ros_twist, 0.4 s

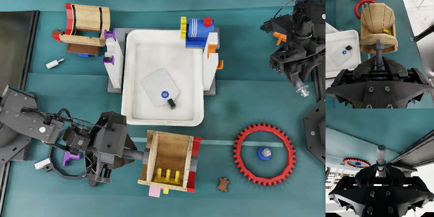R 140 -347 64, -52 -18 -83, 40 -91 -5, 19. L -77 85 106, -10 -66 -74, -99 15 0, 22. Camera -176 0 785, 30 2 -95, 3 -100 -1

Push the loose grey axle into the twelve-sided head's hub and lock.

right_twist: {linear: {x: -0.009, y: 0.013, z: 0.050}, angular: {x: 0.01, y: 0.13, z: 1.04}}
right_gripper: {position: 0.006}
left_twist: {linear: {x: 0.000, y: 0.000, z: 0.000}, angular: {x: 0.00, y: 0.00, z: 0.00}}
left_gripper: {position: 0.009}
